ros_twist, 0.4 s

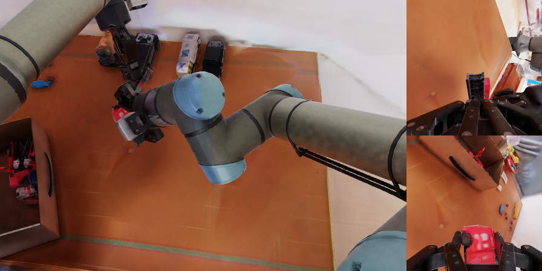R 444 215 205, 35 64 -69, 54 46 70, 55. L 541 196 240, -62 -33 -71, -55 -46 70, 0. Camera -7 -16 856, 52 7 -85, 4 -100 -5

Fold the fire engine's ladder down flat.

right_twist: {linear: {x: 0.000, y: 0.000, z: 0.000}, angular: {x: 0.00, y: 0.00, z: 0.00}}
right_gripper: {position: 0.014}
left_twist: {linear: {x: -0.004, y: -0.019, z: -0.012}, angular: {x: 0.03, y: 0.02, z: -0.03}}
left_gripper: {position: 0.000}
